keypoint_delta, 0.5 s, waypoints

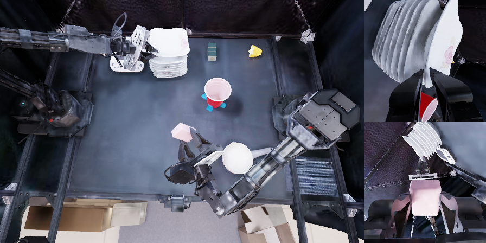R 7 588 176, -40 14 91, -64 67 -38, 35. L -111 650 524, 56 69 46, 47 -72 51, 8. Camera 805, -1 94 35, 100 1 0

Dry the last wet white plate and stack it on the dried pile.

R500500500478523487522477514 L500507499504495504494510492
